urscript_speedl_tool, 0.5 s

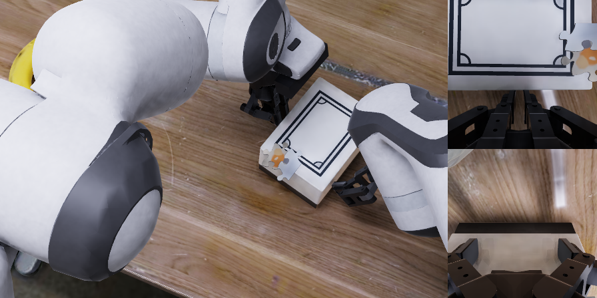R 204 989 422, -40 86 31, -62 0 -79, 85. L 86 975 509, 20 96 -19, -62 -2 -79, 10. Camera 1046, 0 91 42, 100 0 0

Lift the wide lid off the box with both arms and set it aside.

speedl(in_tool([-0.033, 0.008, -0.091, -0.01, 0.02, -0.01]), a=5) # right
rq_move(0) # right
speedl(in_tool([0.012, 0.002, -0.099, -0.02, -0.01, 0.00]), a=5) # left
rq_move(226) # left
